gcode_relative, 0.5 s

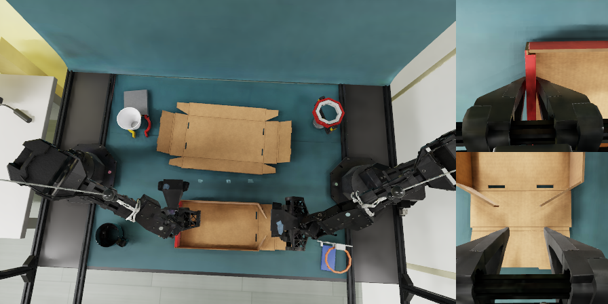R -137 -186 75, -3 42 -91, 100 1 -3, 38. L -121 136 30, 21 1 -98, 1 -100 0, 8. Camera -151 -23 1026, 24 1 -97, 5 -100 0

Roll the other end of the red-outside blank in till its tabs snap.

T1 G91 G1 X21.5 Y-32.6 Z-1.3 A3.2 B0.1 C-0.3 S30.3
T2 G91 G1 X0.0 Y0.0 Z0.0 A0.0 B0.0 C0.0 S0.3
